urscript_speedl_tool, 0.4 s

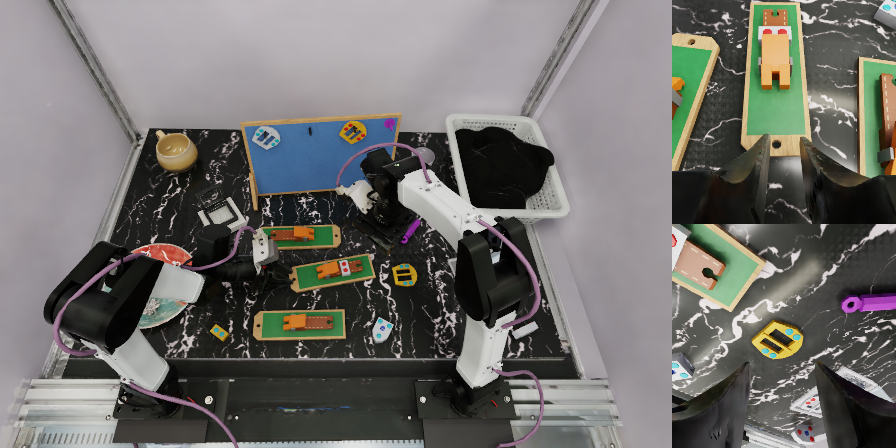R 145 790 453, -6 99 10, 62 -4 78, 49. L -95 842 389, 94 31 17, 19 -3 -98, 22. Camera 889, 2 84 54, 100 -2 0

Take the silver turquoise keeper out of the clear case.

speedl(in_tool([-0.085, 0.106, -0.018, -0.35, -0.04, 1.35]), a=5) # right
rq_move(110) # right
speedl(in_tool([0.001, -0.001, -0.001, 0.00, 0.00, -0.01]), a=5) # left
rq_move(189) # left
